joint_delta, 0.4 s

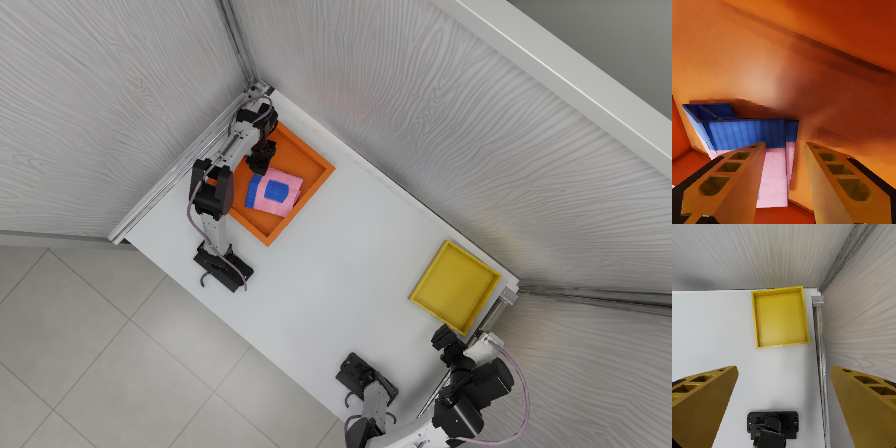R joints -14 76 98 -83 -5 -11, 275 -358 319, 50 -2 -86, -2 -100 1, 94. L joints 18 124 93 -74 4 -91, 331 410 33, -24 -14 -96, 91 33 -27, 37. Camera 235 24 1254, 8 6 -100, 63 -78 0

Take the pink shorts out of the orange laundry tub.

L498494491498510505499
